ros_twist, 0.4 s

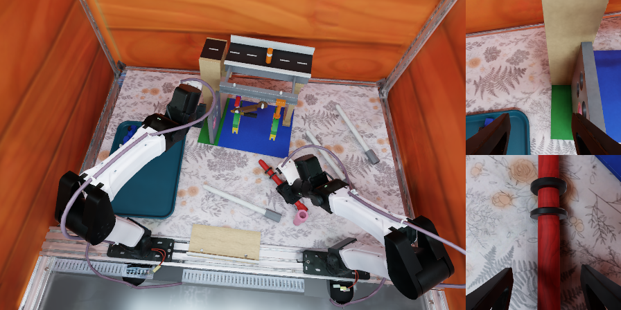R 240 -142 41, 39 36 -85, 68 -73 0, 54. L 407 179 220, 79 -1 -61, -8 -99 -9, 50. Camera -135 19 940, 47 2 -88, 8 -100 2

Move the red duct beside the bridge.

right_twist: {linear: {x: 0.007, y: 0.013, z: -0.021}, angular: {x: 0.03, y: 0.00, z: 0.03}}
right_gripper: {position: 0.055}
left_twist: {linear: {x: 0.000, y: 0.000, z: 0.000}, angular: {x: 0.00, y: 0.00, z: 0.00}}
left_gripper: {position: 0.051}
